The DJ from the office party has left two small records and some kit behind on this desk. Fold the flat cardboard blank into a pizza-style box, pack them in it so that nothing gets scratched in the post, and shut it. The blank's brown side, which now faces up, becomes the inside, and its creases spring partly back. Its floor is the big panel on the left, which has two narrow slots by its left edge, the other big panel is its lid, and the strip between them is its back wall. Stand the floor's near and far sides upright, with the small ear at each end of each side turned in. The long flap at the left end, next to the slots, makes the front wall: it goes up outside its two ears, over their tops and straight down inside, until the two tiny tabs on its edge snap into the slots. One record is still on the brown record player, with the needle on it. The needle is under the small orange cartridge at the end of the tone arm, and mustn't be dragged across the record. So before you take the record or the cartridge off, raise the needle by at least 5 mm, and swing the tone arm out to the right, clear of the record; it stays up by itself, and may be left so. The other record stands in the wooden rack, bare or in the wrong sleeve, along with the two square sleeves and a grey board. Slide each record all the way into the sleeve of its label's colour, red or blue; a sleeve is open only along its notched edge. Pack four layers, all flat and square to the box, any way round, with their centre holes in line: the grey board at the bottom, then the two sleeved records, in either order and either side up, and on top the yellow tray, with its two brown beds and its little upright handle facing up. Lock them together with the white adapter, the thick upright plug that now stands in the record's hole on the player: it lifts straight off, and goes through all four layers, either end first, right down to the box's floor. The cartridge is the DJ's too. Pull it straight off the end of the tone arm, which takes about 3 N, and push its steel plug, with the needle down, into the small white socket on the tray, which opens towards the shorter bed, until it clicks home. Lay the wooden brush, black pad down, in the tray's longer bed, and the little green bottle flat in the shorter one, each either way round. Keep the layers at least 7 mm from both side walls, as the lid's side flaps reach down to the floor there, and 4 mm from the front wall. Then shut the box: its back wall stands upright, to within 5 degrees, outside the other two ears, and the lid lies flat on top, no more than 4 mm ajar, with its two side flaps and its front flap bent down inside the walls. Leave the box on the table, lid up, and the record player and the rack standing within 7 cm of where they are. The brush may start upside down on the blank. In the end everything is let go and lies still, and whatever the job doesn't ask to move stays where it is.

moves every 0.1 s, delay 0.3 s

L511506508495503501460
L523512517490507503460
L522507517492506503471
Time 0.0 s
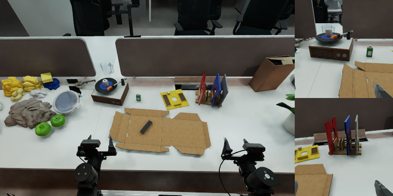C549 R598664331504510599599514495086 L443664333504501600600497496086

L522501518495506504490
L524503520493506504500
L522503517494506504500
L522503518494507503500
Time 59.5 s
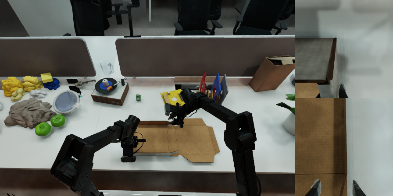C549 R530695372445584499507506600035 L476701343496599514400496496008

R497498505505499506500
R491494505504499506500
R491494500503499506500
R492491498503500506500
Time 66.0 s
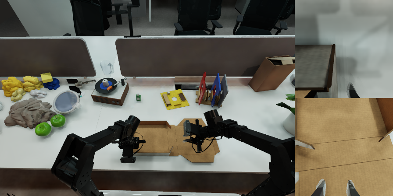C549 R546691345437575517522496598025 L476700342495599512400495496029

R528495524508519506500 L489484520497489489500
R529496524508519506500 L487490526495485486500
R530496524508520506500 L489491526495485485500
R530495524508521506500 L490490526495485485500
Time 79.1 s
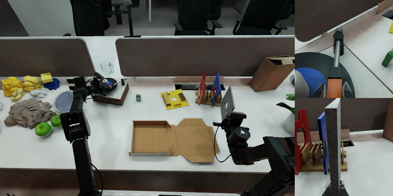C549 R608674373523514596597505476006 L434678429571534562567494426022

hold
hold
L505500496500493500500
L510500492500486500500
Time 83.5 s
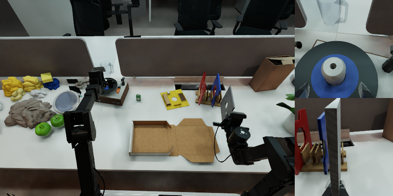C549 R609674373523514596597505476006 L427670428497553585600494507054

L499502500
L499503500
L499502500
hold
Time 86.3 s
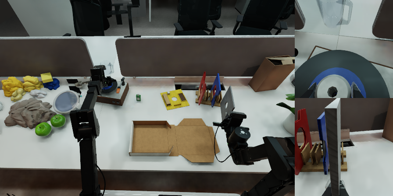C549 R609674373523514596597505476006 L426673436496555583599494509036

L530484477503506501490
L531487476503505500490
L521488484503504500490
L520494485503503500490
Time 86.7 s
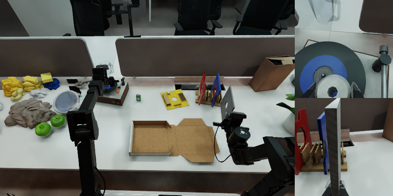C549 R609674373523514596597505476006 L434668428500557582600494505036

L521501482503504501490
L527506478502504501490
L523500486503504500490
L519503488504504500490
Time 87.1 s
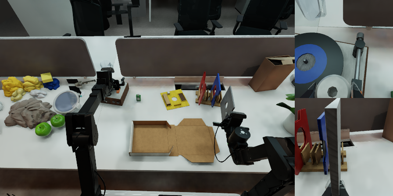C549 R609674373523514596597505476006 L443668420504557582600494500036

L517511486503504500490
L521519483502504500490
L517513488502503500490
L518511489503504500490
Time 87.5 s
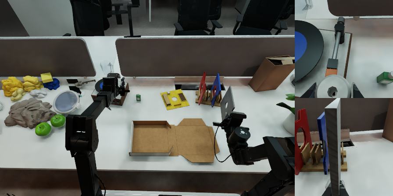C549 R609674373523514596597505476006 L451672413508556582600494494036

L518512488504504500490
L519517486503504500490
L515513490503503500490
L512510494504503499490
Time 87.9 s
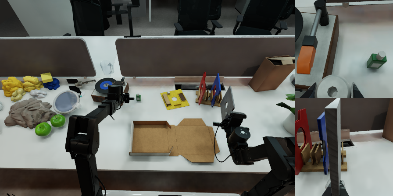C549 R609674373523514596597505476006 L458681407512557581599494490036

L508509497504503499490
L505511498503502500490
L506511498502502500490
L505509498
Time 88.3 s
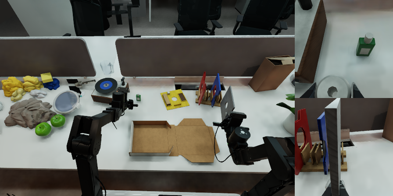C549 R609674373523514596597505476006 L464688402515556581599494485036

L504507499501502500490
L504506499
L504506499501502500490
L504506498
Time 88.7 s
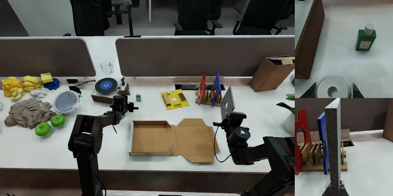C549 R609674373523514596597505476006 L464693401516556582599494485036

L505506498502503500490
L504503499502503500490
L503501501
L502498501
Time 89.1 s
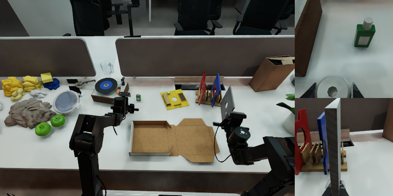C549 R609674373523514596597505476006 L465695401517556581599494484036

hold
L501498501
L501498501
hold
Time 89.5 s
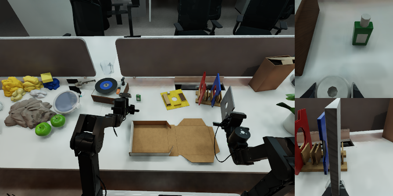C549 R609674373523514596597505476006 L465696400518555581598494483036

hold
hold
hold
R487497492500498505495 L500502500
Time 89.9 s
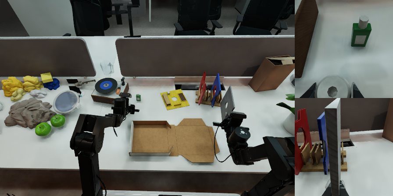C549 R609674373523514596597505476006 L466696401519555582598494482036

R475494484500495511495 L500503500
R470494483500494513495 L500504500
R470497482498495514495 L500509500
R469498481498495514495 L500513500
R471498482498496514495 L500514500
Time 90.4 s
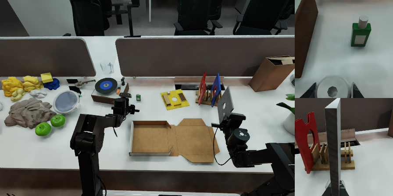C549 R602672370518515597597512480006 L466696401519554582598494481036

R472498482498496514495 L500510500
R470497480498496514495 L500505501
R472498481498496513495 L500504500
R472498481498496514495 L500503500500500500520
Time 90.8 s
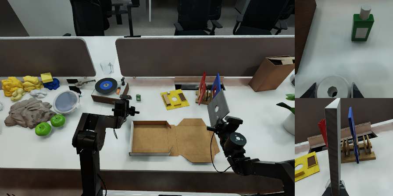C549 R590669363509517598595529487006 L466700400519555582598494481036

R471498481498496514495 L501502500499500500520
R472497482498496513495 L500501500499500500518
R472498482498496513495 L499494496
R471498481498496514495 L499487491
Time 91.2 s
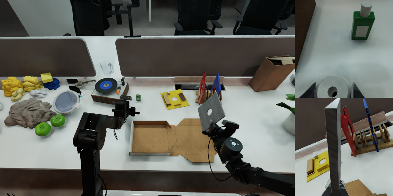C549 R578667356499518598589545493006 L466701401519554582598494481044

R472498483498496513495 L499483489
R470498487498496513495 L498481490
R466499490498496514495 L497483488
R467499493499496513495 L497484488
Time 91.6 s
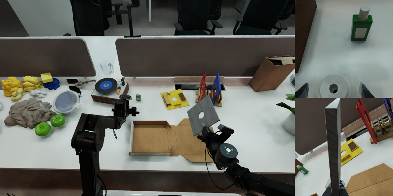C549 R566665349489517598580559499006 L466698399519554582598494481055

R467498499500496514495 L502484486493497499500
R465499504500497515495 L507483484488495497500
R465499505500496514495 L507483484486494497500
R466500508500496515495 L506484483485493496500
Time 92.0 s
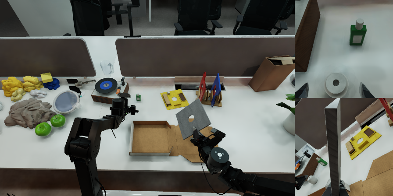C549 R553665345480517596570571502006 L465690396519554582598494481055

R466502511501496515495 L506486481484492496500
R467502511501495514495 L505486481485492497500
R465501511501494515495 L505485481485492497525
R463501512500494515495 L506484479484492496525
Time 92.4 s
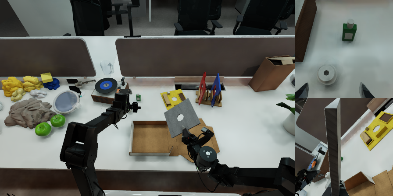C549 R539666348472513595557582505006 L469682391518565574598488488055

R465503510500494514495 L505485480485493497514
R465503510500494514495 L506485478484493497500
R464503511500494515495 L507486477483492497500
R465503510500494514495 L507489477484492497500
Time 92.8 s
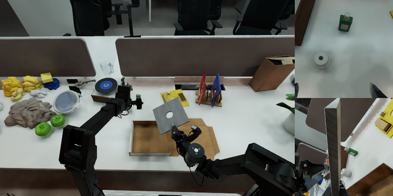C549 R526667352465507594541591508006 L473675385516575564598482498078

R465504510500493514495 L507493475484493497500
R463504511500493514495 L508492474483493497500
R465504510500493513495 L509492475484493497500
R479502504500496508495 L509494474484493498500
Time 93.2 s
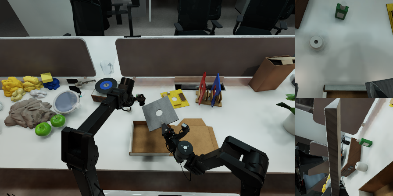C549 R513669357459500591524597510006 L477667379515584553597478508079

R492500500500498503495 L508497475484493498500
R498499499 L507497477486494498500
L505498479488495499500
L502500485492496500500
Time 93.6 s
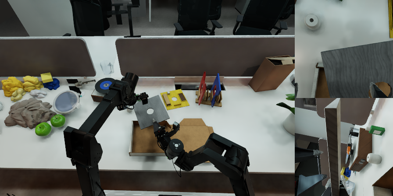C549 R503670360454495589510599511006 L482662372516590540595475518079

R498500499 L502504488492496500500
L502507490492496499500
L503508490491496499500
L503507490491496499500
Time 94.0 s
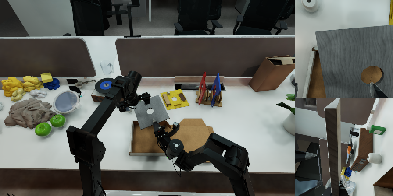C549 R503670360454495589510599511006 L485660367516594531594475525079

L503507490491497499500
L502507489491497499500
L501505490493497500500
L499503492495498501500
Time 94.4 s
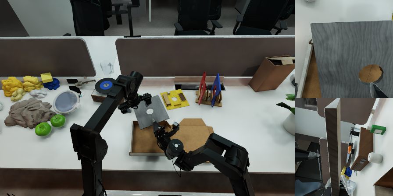C549 R503670360454494589510599511006 L486662365517595525592475530079

L498501494497499501500
L498502495497499501500
L498502495497499501500
L497502495497499501500
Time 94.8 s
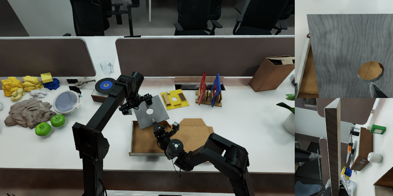C549 R503670360454494589510599511006 L488663363518596521591475533079

L498501497
L499501498
hold
hold
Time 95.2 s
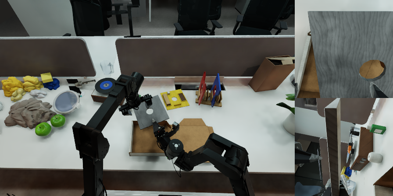C549 R503670360454494589510599511006 L487663363518597519591476534079

L501509501
L504517503
L506519506
L507518508
L505514506
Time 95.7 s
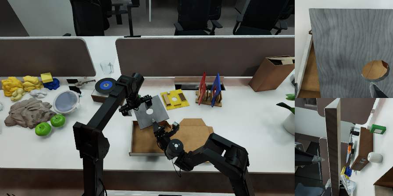C549 R503670360454494589510599511006 L487665362517597518591478535079

L503509504
L502503503
L502501503
L501501502500500500460
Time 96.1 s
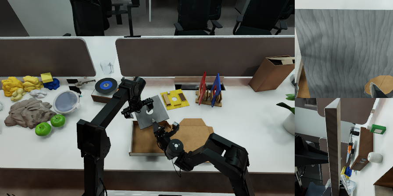C549 R503670360454494589510599511006 L489671363517597517591478535079

L501500502500500500460
L501499501500500500460
L500499501501500501460
L500500501501500501460
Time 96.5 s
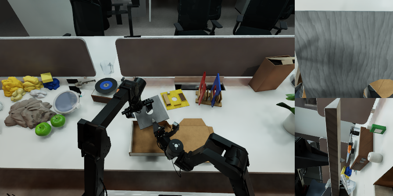C549 R503670360454495588510599511006 L489672364518597517591477535065

L500500501501500501460
R501500501500500500525
R501500501500500500525
R500500501500500500519
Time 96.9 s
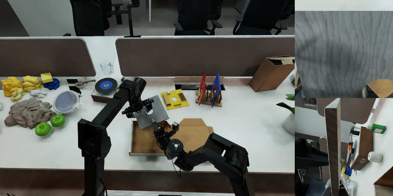C549 R503670360454494588510599511006 L489672364517597517591477535063

hold
hold
R500502500
R500502500
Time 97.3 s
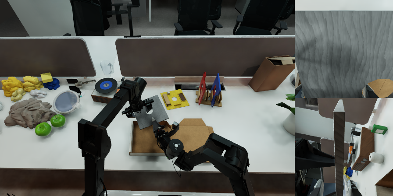C549 R503669360454494588509599512029 L489672364516597518591478535063

R504501491
R508500483
R510496477
R512492477
R524493485501503496491 L502510495498505502490
R534493493501505491491 L503520489496509504490
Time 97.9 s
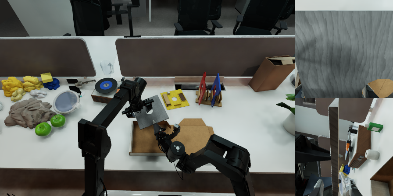C549 R504671356453496588511599511029 L489672364516597518591478535063

R537494498501507488494 L503525487495511505490
R537498498500507487500 L502524480496512506490
R538499498500506486500 L500522474497513506490
R537499498500506486500 L500517471497512506490
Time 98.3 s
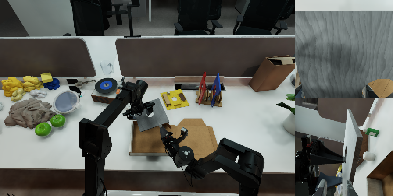C549 R514669351455498589518598511022 L490676361515598514594481530062

R537499498500506486500 L500517476498512506490
R538500497500506485500 L499522478497512506490
R536500498500505486500 L498523480497512506490
R536501500500505485500 L498512489499508504490
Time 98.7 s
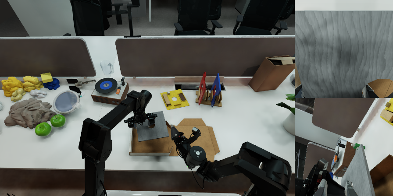C549 R528667350462504592534594510021 L490685351510599505598489516062

R537502503500505485500 L498502498501504502490
R535502503500505485500 L498498501
R534504508499504485500 L498498500
R533507513499504485500 L497498500
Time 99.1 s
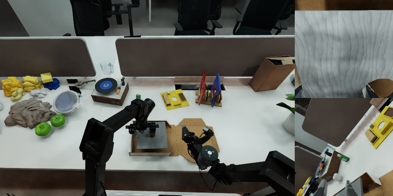C549 R543667350470510595550586507021 L490692345505600501600495505062

R531508515499504486500 L497498500
R528509518500504486500 L498499500
R527509523500504486500
R524507524501504486500
